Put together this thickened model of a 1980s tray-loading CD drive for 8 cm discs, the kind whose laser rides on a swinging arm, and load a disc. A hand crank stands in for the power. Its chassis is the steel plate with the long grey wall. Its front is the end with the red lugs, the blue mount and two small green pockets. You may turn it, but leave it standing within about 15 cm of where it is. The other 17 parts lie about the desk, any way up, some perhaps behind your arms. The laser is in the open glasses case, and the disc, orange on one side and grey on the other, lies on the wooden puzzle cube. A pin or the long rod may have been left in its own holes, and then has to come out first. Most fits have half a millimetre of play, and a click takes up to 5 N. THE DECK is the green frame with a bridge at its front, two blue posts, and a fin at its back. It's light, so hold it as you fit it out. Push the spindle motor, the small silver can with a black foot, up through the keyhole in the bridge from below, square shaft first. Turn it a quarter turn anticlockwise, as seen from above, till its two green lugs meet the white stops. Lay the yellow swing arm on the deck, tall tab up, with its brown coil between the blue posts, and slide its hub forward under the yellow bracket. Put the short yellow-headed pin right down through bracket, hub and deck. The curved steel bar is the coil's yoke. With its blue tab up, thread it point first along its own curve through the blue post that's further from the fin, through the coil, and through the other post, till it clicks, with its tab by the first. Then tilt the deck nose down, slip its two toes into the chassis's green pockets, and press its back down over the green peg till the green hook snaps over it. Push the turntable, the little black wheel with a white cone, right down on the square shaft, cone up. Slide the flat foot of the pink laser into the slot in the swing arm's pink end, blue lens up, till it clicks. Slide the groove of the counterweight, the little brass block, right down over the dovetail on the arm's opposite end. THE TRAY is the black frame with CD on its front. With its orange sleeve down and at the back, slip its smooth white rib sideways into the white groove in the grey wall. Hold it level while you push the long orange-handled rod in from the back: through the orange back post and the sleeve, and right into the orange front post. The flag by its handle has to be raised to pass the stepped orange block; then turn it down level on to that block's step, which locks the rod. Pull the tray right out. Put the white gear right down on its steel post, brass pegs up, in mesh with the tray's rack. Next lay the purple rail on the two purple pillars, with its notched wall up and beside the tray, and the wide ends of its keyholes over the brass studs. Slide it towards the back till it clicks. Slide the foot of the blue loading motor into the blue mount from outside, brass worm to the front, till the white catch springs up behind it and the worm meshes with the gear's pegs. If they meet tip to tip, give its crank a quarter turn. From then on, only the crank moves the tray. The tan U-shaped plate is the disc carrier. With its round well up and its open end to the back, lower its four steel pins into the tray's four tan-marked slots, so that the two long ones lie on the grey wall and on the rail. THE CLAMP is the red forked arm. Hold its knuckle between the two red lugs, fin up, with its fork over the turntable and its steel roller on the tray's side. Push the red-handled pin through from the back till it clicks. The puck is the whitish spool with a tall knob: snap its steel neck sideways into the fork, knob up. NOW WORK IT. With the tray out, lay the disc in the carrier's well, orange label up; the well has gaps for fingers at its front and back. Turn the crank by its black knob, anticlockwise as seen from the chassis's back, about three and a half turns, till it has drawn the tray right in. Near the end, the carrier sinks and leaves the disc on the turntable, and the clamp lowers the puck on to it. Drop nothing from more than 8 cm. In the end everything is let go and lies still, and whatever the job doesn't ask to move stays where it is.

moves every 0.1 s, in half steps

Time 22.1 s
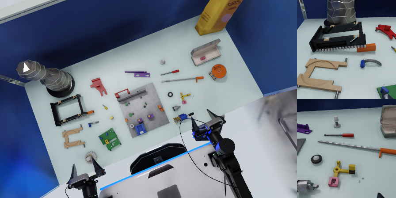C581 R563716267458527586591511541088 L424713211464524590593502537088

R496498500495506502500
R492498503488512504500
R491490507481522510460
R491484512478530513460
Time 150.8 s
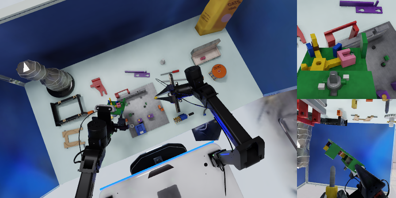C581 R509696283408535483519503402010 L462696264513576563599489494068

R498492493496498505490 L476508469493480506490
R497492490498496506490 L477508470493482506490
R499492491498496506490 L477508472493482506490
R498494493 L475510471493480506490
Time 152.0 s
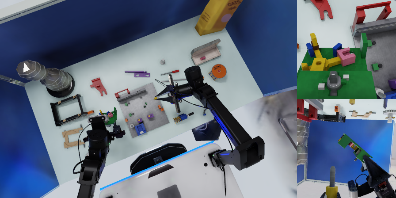C581 R508695282407532481521502402010 L455699253497581559598493516068

L482506480497488507490
L486504486498490506490
L488502493498494506490
L491502496499496504490
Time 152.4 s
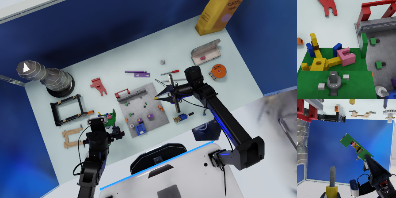C581 R508695282407532481521502402010 L454699252494581558598494518068

L491502496499496504490
L491502496499496504490
L491502496499496504490
L493502497500496504490
L494500498
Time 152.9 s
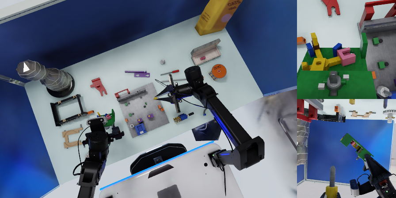C581 R508695282407532481521502402010 L453699251492582557598495520068

hold
hold
L493502491499494502490
L488504480497490503490
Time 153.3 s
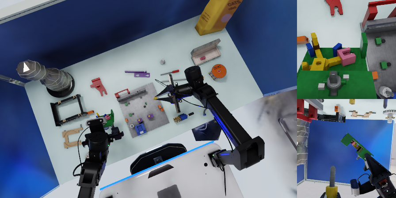C581 R508695282407532481521502402010 L452699250490582557597496522068

L482504474496486505490
L482506469496486505490
L482506469496486505490
L483506472496486505490
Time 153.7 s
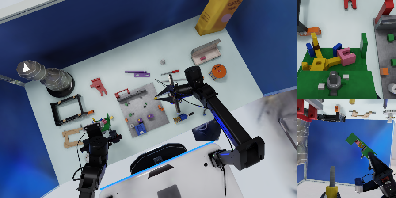C581 R508695282407532481521502402010 L449700246484582555596499529068

L491506484497492503490
L498508493
L510508506500506500490
L518508515503512499490
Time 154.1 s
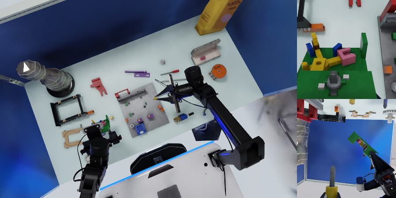C581 R508695282407532481521502402010 L449700245482582554595500532068

L524508522503516497490
L527508524503518497490
L529508524503518497490
L529508524503518497490
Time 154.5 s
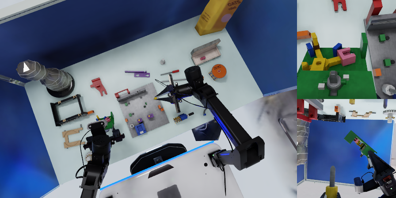C581 R508695282407532481521502402010 L453701248488581557597497524068

L530508522503518497490
L530506522503518497490
L530506522505518498490
L530506522505520498490
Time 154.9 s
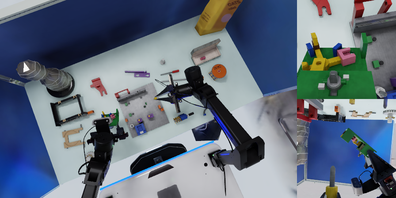C581 R508695282407532481521502402010 L458702252496580560599495514068

L530504522505520498490
L530506522505520498490
L532504521505520498490
L532504523506520496490
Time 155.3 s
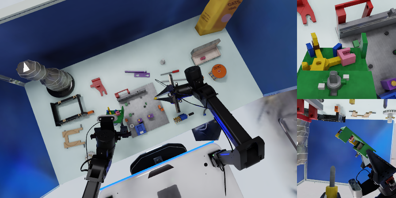C581 R508695282407532481521502402010 L462703255502578563600494505068

L532504521506520496490
L534502522507520498490
L534502522509520499490
L535502520507522498490
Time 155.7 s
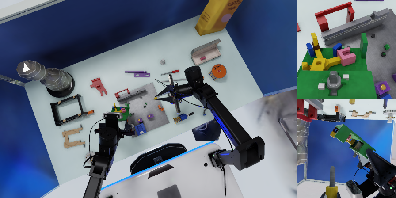C581 R508695282407532481521502402010 L467704259510575565599493493068

L533500519508522497490
L533500519508522497490
L535498520510520497490
L538500519510522497490
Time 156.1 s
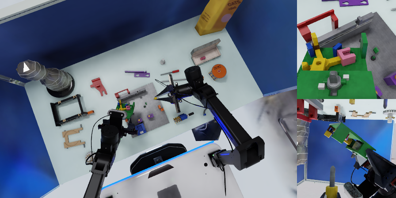C581 R508695282407532481521502402010 L472704262518572567598492482068

L538500519510522497490
L536500518510522497490
L537500516511522500490
L539498515511522498490
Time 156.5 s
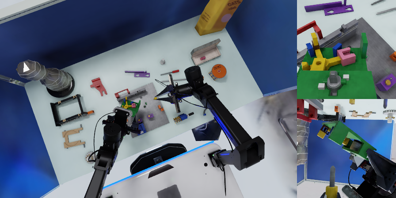C581 R508695282407532481521502402010 L478705265526569568595493471068

L539498515511524498490
L537498515511524498490
L538498513511524498490
L540498513511524498490
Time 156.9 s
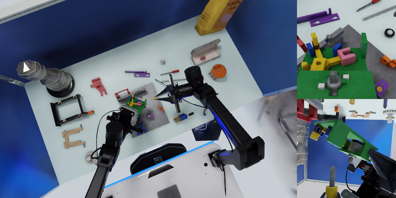C581 R508695282407532481521502402010 L483705268534565568591495459068

L541498512511524498490
L541498512513524499490
L541494512516524498490
L541494510514524497490
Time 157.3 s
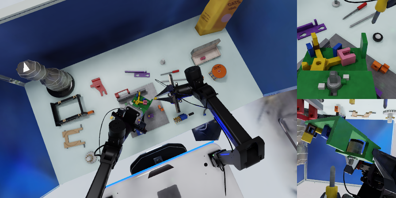C581 R508695282407532481521502402010 L489705270542560568586498449068

L542494508514526497490
L543494506516526498490
L543492506518526498490
L543492506516526498490
